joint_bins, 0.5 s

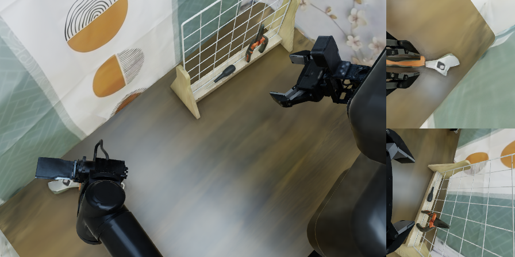R joints 57 -9 -3 -144 -5 29 4, 263 -224 163, 82 14 -56, 16 -99 0, 107. L joints -17 16 -16 -73 76 38 64, 487 259 21, 31 22 -93, 58 -82 0, 34. Camera 178 213 944, 20 -25 -95, -78 -62 0

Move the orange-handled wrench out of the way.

128 128 128 128 128 128 128 255 153 142 139 72 153 148 156 0
